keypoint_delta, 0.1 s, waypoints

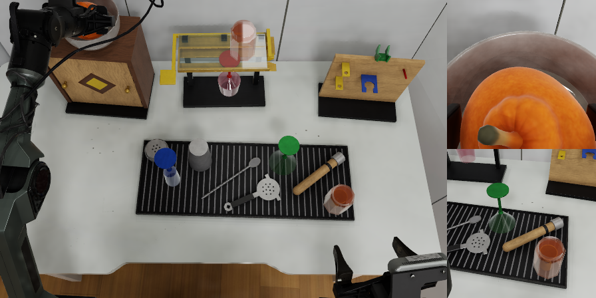R 252 726 117, -11 49 86, 99 0 13, 100. L -299 704 610, 5 70 71, 100 0 -7, 80. Camera 1001, 0 92 39, 100 0 0

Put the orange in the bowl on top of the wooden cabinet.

L500500500514501499486500501
